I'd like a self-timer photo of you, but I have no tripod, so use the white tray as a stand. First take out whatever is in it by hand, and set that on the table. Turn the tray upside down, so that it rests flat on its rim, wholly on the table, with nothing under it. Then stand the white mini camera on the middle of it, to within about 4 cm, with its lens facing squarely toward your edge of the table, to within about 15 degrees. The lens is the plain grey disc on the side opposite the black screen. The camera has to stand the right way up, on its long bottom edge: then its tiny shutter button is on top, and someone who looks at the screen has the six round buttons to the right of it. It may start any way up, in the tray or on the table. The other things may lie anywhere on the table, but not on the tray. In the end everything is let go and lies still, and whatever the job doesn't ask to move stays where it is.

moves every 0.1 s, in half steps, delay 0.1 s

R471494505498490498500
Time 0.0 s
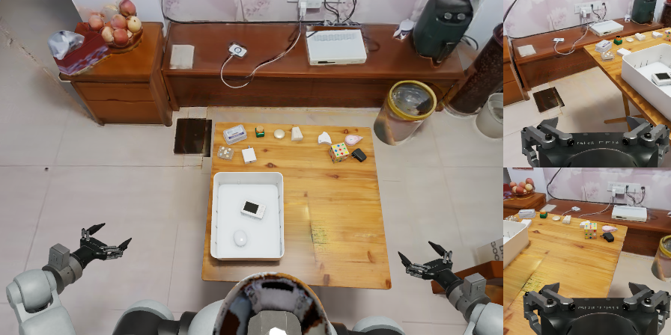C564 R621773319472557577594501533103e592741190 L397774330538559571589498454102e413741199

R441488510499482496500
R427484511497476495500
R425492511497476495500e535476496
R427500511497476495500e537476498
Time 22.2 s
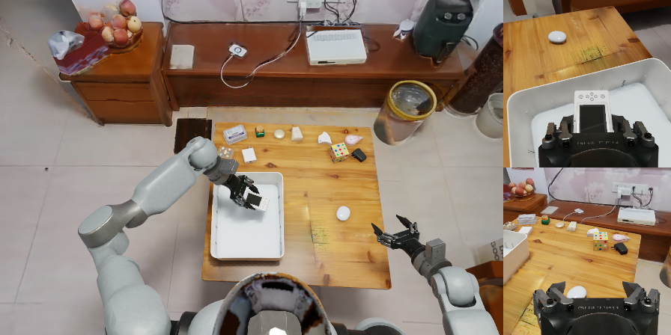C564 R604777341472558577594501533086e626711196 L507796363562576478467500405055e404728309

hold
hold
L512492492512512500490
L523484486524524502490
L533476484528528501490
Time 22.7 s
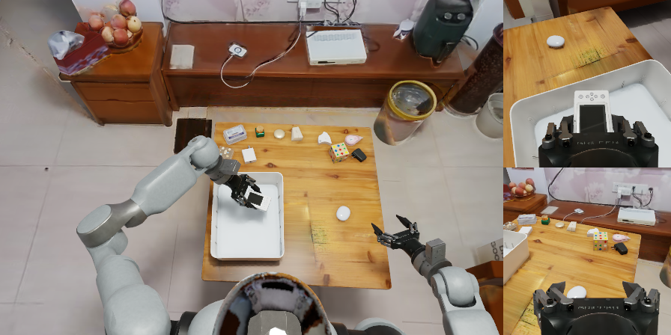C564 R604777341472558577594501533086e626711196 L508795362559578480460507409055e404727310

L535476484530528501490
L536482480530528501490
L536484480528528501490e499480514
L536486480528528501490e503480515
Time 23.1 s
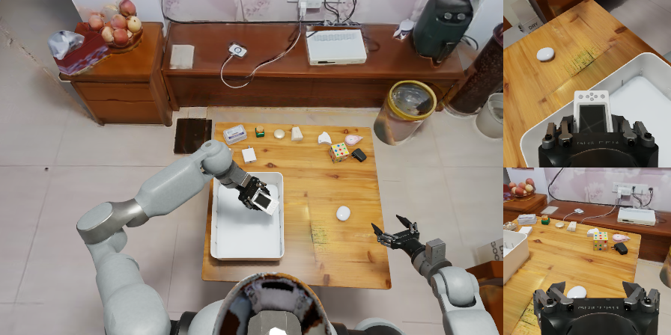C564 R604777341472558577594501533086e626711196 L515792359555582486443525422055e404725312

L534488482530528503490
L536490478528528503490
L540490479528530501490
L538492478530528501490
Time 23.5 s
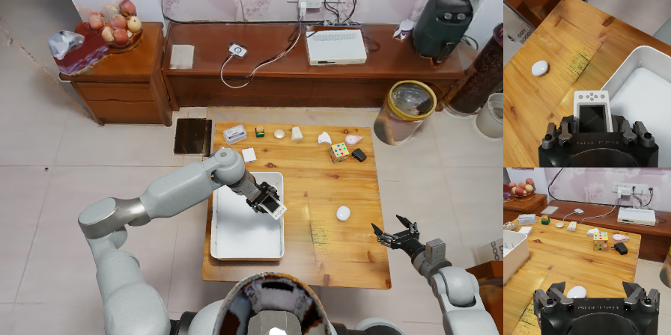C564 R604777341472558577594501533086e626711196 L522791356550586493428538442055e405722314

L538494478530528501490
L541494475528530501490
L538496478528528501490
L538496478528528501490
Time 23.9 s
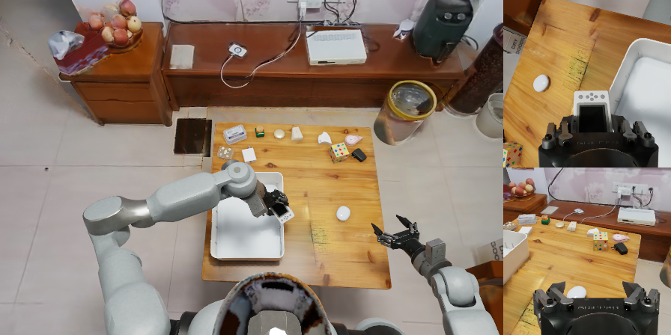C564 R604777341472558577594501533086e626711196 L529790352548587503418547467055e407722316

L539498476528528501490e517512505
L539500476528528501490e518514503
L539504475526528503490
L539504475528528503490
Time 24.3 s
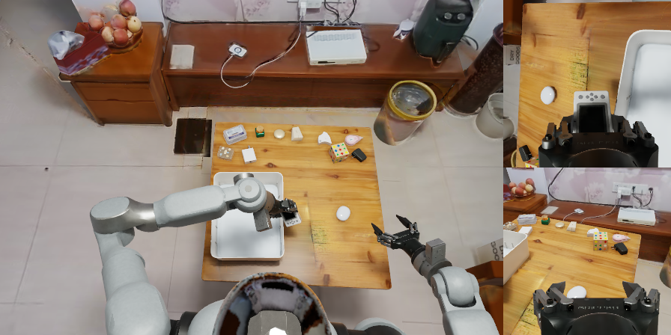C564 R604777341472558577594501533086e626711196 L536791349548587512413549494055e410723317

L538502478528528501490
L535506476526528501490
L534506478528528501490
L536508478528528503490
